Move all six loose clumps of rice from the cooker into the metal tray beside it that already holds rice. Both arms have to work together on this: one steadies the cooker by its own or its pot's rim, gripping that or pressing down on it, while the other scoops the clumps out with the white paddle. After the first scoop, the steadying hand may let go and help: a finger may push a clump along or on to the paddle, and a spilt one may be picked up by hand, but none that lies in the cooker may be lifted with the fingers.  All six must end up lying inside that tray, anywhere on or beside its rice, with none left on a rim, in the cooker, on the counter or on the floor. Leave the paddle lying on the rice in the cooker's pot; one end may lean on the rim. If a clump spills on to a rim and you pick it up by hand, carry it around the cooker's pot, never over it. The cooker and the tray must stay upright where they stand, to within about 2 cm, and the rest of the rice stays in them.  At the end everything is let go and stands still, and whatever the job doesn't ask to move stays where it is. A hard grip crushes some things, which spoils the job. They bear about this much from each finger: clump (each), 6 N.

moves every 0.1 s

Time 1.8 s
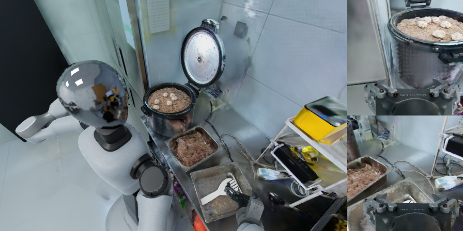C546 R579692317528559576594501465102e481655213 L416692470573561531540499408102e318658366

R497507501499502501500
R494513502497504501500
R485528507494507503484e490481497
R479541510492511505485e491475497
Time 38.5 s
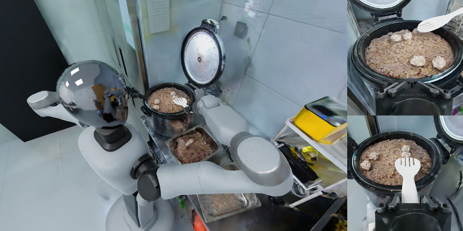C546 R519670423478572566595500531034e554588288 L450684466578562511515500401000e320641400

R496521503e495490515 L497506500
R497519501 L497506500
R497515501 L497506499
R497509504 L497506499
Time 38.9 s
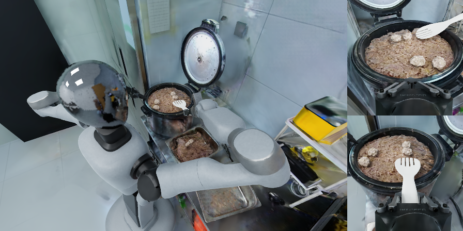C546 R518676424479572566595500531034e553586292 L450684466578562511515500401000e320641400

R497506505 L497506500
R496502513e495492518 L497506500
R494500519e493490524 L497506499
R492500527 L497506499
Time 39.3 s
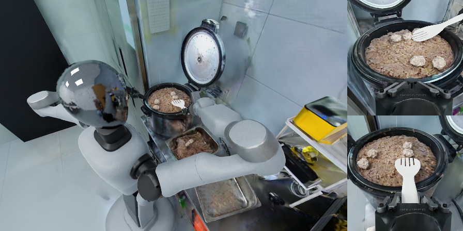C546 R516678428478572566595500531034e552584298 L450684466578562511515500401000e320641400

R490499533 L497506500
R488499537499501503490 L497506500
R488499538498502505490 L497506499
R488499538498503506490 L497506499
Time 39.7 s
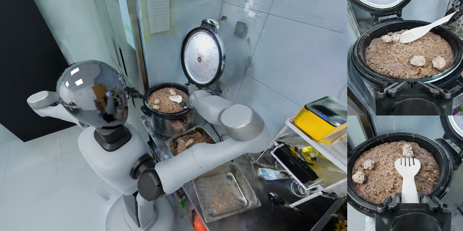C546 R511678443476573564596506529034e550584314 L450684466578562511515500401000e320641400

R487499537498503507490 L497506500
R490500530498502506490 L497506500
R493500525499502504490 L497506499
R495499517500502503490 L497506499
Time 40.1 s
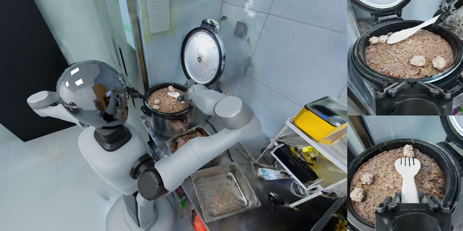C546 R507678454473572563596513526034e548586325 L450684466578562511515500401000e320641400

R496500511 L497506500
R499500506 L497506500
R499500503 L497506499
R499499502 L497506499
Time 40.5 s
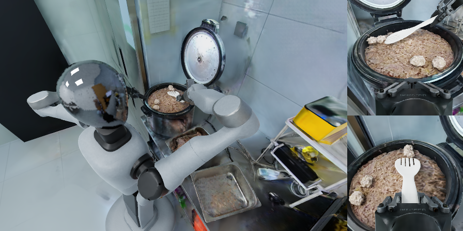C546 R507678456473572564596514525034e548587327 L450684466578562511515500401000e320641400

R499499502 L497506500
R499499502 L497506500
R499499502 L497506499
R499499501 L497506499
L497506500
L497506500
R499500503500500501490 L497506499
R500500504 L497506499
R500501505500501502490 L497506500
R500500500500500500490 L497506500
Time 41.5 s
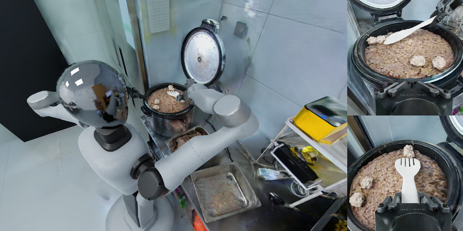C546 R507678456472572563596516525034e548587328 L450684466578562511515500401000e320641400

R500500500500500500490 L497506499
R500500499 L497506499
R500499498 L497506500
L497506500
R499499500498503506490 L497506499
R498498501496505513490 L497506499
R501500502500500502490 L497506500
